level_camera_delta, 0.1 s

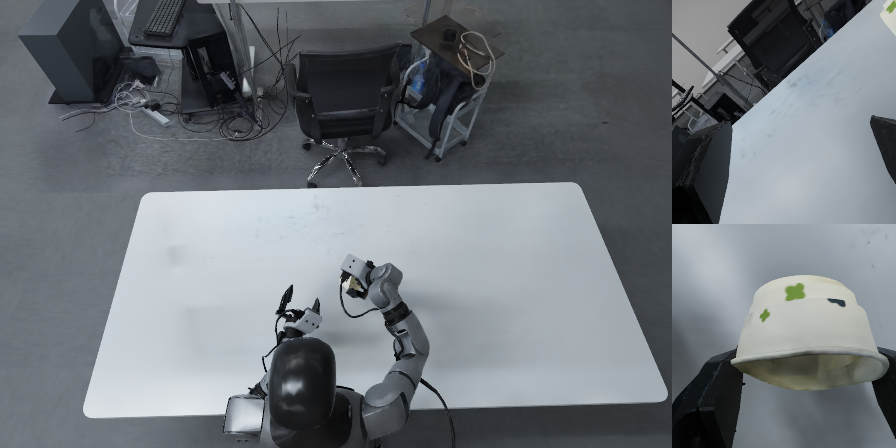R 44 1072 473, -45 84 29, 47 -5 88, 67. L -95 1039 420, 20 7 98, 78 59 -20, 80. Camera 1196, -1 85 53, 100 1 0

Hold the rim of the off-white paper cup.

R480483505502496487497 L522496500512505519500
